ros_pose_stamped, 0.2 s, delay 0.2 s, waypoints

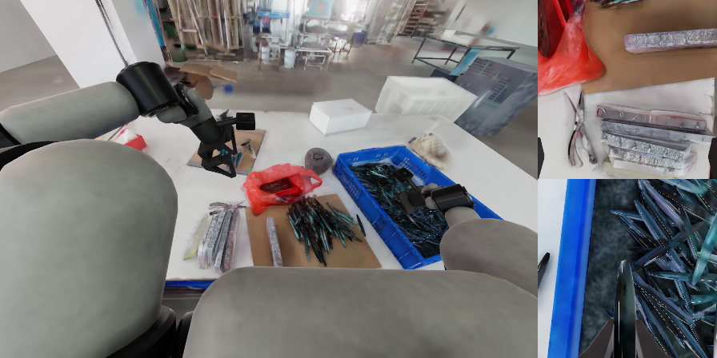R 475 -434 144, 50 5 -86, 36 -92 15, 11. L 429 149 356, 4 -42 -91, -100 -10 0, 89. Base. Camera 65 62 676, 69 -2 -72, 1 -100 4
right_pose: {position: {x: 0.4746, y: -0.4338, z: 0.1438}, orientation: {x: 0.945, y: 0.197, z: 0.259, w: 0.028}}
right_gripper: {position: 0.0111}
left_pose: {position: {x: 0.4288, y: 0.1494, z: 0.3563}, orientation: {x: 0.723, y: -0.656, z: 0.160, w: 0.144}}
left_gripper: {position: 0.0889}
base: {forward: 0.0000, left: 0.0000, turn_left: 0.000}

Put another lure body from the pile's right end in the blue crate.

right_pose: {position: {x: 0.4822, y: -0.4823, z: 0.1400}, orientation: {x: 0.948, y: 0.177, z: 0.261, w: 0.044}}
right_gripper: {position: 0.0050}
left_pose: {position: {x: 0.4285, y: 0.1497, z: 0.3554}, orientation: {x: 0.724, y: -0.656, z: 0.158, w: 0.146}}
base: {forward: -0.0001, left: -0.0002, turn_left: -0.001}
